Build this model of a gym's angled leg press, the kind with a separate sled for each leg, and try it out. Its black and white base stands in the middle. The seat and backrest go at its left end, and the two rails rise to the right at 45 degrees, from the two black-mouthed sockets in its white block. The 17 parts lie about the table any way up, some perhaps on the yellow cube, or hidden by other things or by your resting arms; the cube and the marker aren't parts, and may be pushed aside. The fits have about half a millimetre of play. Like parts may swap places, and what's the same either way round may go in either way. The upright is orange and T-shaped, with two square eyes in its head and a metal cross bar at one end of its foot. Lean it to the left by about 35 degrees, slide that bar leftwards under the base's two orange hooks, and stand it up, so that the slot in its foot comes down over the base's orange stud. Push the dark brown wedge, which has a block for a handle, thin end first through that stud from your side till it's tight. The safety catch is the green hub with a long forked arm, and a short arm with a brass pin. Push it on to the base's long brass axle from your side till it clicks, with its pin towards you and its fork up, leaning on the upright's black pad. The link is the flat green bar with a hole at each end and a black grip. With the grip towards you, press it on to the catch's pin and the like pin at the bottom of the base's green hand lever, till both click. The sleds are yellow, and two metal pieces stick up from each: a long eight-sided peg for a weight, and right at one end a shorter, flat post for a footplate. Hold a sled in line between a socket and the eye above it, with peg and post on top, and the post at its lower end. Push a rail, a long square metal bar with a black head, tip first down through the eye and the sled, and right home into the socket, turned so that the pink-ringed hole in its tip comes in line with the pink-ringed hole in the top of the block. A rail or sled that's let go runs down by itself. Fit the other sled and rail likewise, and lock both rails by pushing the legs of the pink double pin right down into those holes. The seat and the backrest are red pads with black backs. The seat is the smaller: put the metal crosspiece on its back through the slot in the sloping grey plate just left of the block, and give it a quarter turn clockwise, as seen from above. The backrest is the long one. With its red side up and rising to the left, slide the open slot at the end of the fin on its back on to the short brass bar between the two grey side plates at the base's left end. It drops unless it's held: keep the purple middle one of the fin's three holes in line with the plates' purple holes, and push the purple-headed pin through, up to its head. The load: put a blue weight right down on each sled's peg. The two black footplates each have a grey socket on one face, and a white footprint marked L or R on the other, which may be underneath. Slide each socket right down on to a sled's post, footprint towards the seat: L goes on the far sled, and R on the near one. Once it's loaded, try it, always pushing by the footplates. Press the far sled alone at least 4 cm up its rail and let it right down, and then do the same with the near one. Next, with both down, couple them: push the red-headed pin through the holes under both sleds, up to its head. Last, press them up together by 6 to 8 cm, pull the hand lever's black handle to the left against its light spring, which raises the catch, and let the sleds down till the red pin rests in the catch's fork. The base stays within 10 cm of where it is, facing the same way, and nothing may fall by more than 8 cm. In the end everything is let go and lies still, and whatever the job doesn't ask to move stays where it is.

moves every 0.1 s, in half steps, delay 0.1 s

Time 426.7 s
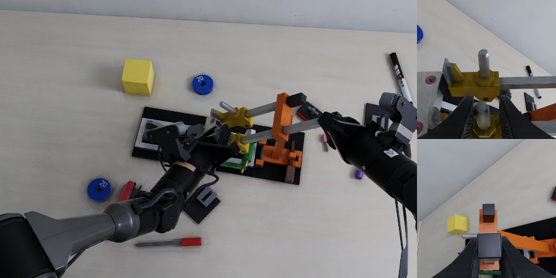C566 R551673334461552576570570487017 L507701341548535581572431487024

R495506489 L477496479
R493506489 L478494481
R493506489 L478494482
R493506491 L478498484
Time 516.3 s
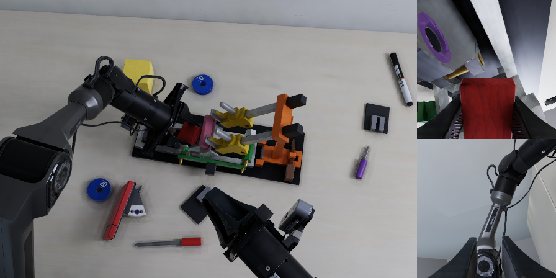C566 R501667298432498574477596482021 L491726350566574489546472584040

L500500500522520495490
L500500500522520495490
L502500500514514498490
L502500500508508499490
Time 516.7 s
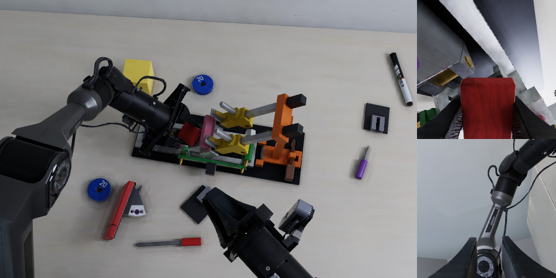C566 R501667298432498574477596482021 L491726350567574490553462576040

hold
hold
L500500498502502502514
hold
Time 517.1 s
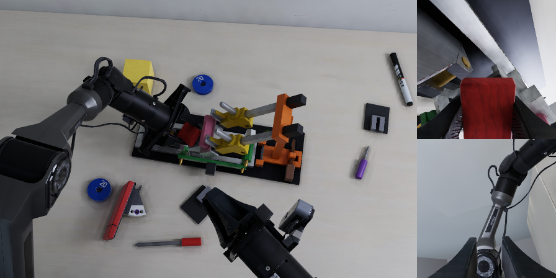C566 R501667298432498574477596482021 L491726350567574490554461574040

hold
L500500496500502500491
L499498494500502500490
L499498494500502500494
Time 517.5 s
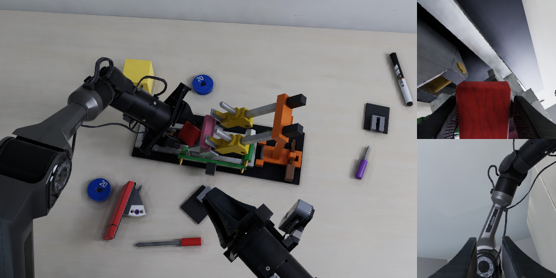C566 R501667298432498574477596482021 L491727351567574492554460574046

L500498496
L500496496
L500496496
L500496498508510503500
L498494498515516506500
L498494498521522510500
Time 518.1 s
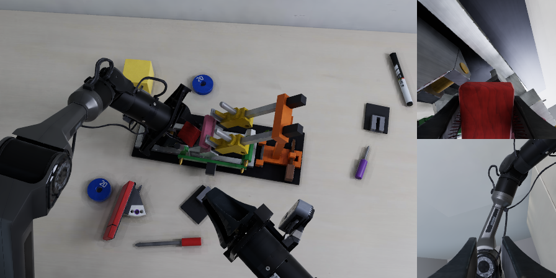C566 R501667298432498574477596482021 L491727350566575492555459573043

L498494498526526513500
L498492498528528513500
L498492498528528513500
L498490498528528513500
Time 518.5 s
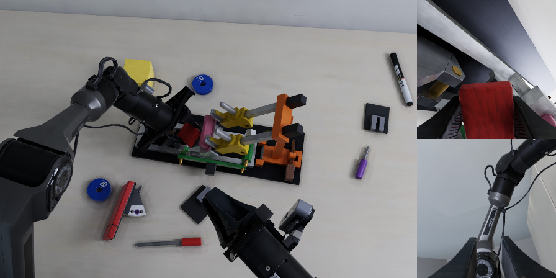C566 R501667298432498574477596482021 L490727351561579494566454560043

L498492498528528513500
L500492498525530509500
L500492498525530505500
L500492498524532501500
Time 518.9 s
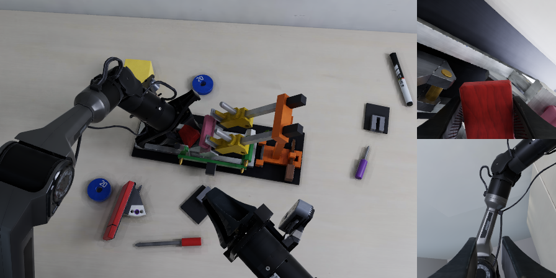C566 R501667298432498574477596482021 L490727351556583497576451544043

L500494496524534501500
L500494496522534499500
L499494494522532499500
L499494494522532497500
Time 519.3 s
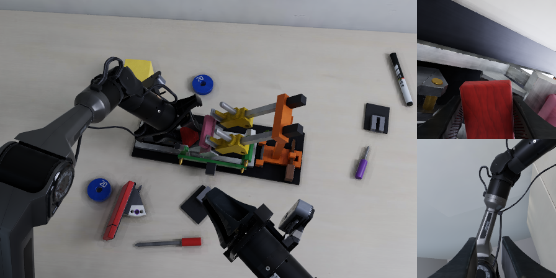C566 R501667298432498574477596482021 L490727351556583497581446524043

L500496496522532497500
L499496494522532497500
L500496496520530498500
L500496496520530496500
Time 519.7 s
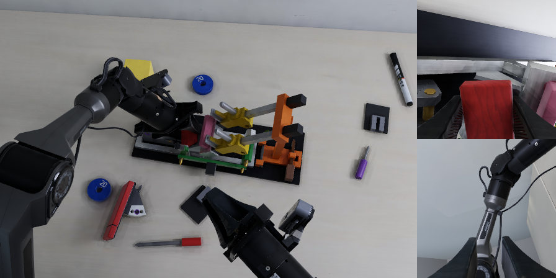C566 R501667298432498574477596482021 L490727351556583498583444503043

L500496496520530496500
L499496494520532496500
L499496494520530496500
L499496494512520497500
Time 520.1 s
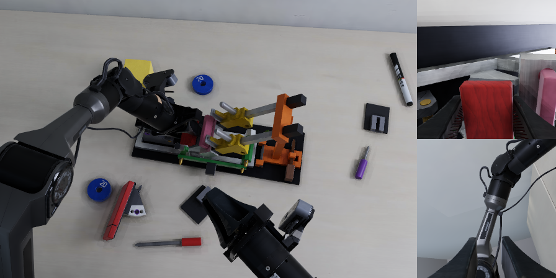C566 R501667298432498574477596482021 L490726351558582498580443482043

L499498494506512499500
L499498494
L497498494
L498498496
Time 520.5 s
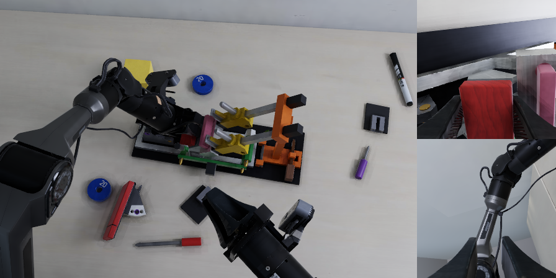C566 R501667298432498574477596482021 L490726351558581498579443475043

L498498496
L498498496
L498498496
L498498496
L498498496
L496498496
L498498496
L498498496
L499498494
L498498496
L500498496
L499498494
L499498494
L498498496
L498498496
L497498494
L499498494
L499498494
L500498496
L498498496
L498498496500502500506
L498498496500502500506
L500498496
L500496496
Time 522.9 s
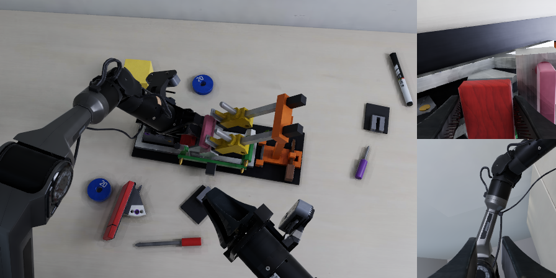C566 R501667298432498574477596482021 L490726351558581498578444474047

L500496496
L500496496
L486478498
L472460499
L469438494504502500500
L469422490510504501500
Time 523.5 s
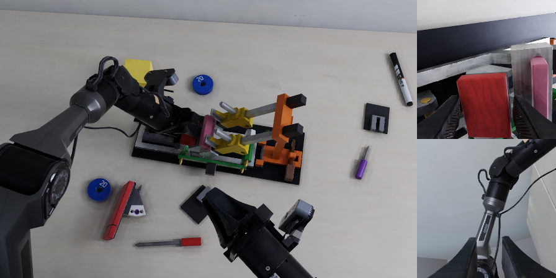C566 R501667298432498574477596482021 L489723351558581498578443472048

L481406474520514500500
L491396459526522501500
L495392444532528500486
L495392438536532500486
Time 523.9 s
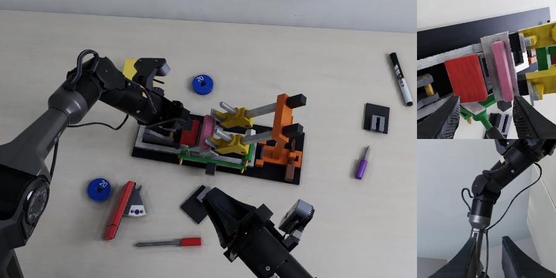C566 R501667298432498574477596482021 L486708348559581504575447460045

L496398430538532501492
L494404428538532501500
L489414425537532504500
L489420421537532504500
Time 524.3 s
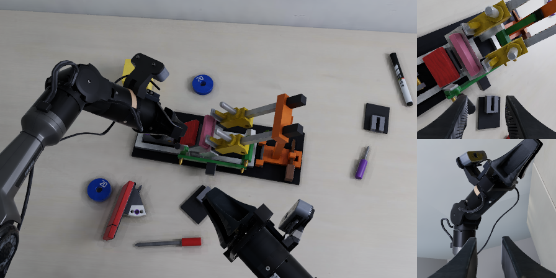C566 R501667298432498574477596482021 L485690337561579511566458437034

L486436419535532506500
L484450419533532508500
L487470443521522508500
L485484443522524512500
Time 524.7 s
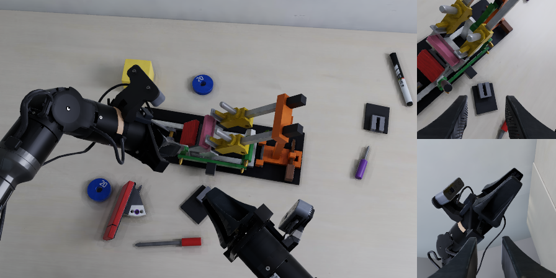C566 R501667298432498574477596482021 L484679325561578515553474420034

L483490438524526515500
L479500428526532519500
L475506428525534521500
L474520433523536525500
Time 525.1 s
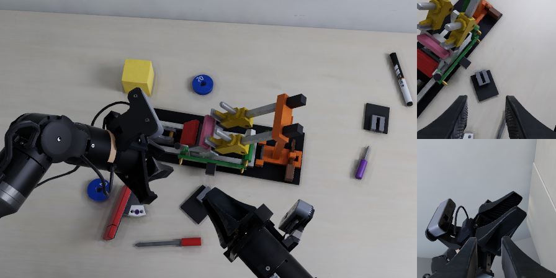C566 R501667298432498574477596482021 L481677314558580516541489409034

L473528439521534528500
L469536445522534530500
L468540451520534530500
L467542460518534530500
